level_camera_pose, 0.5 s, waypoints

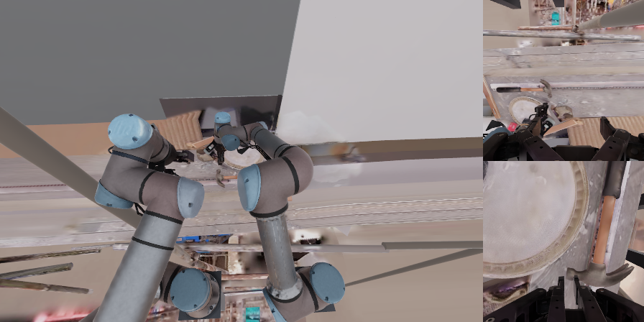R -129 880 700, -13 99 -8, 19 -6 -98, 16. L -239 546 438, -1 89 45, -100 0 -3, 88. Camera 967, 0 78 63, 100 0 0
R468720425487599492519494402016 L440636359499589545400500497088

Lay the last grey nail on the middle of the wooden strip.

R445725435500600500535500406016
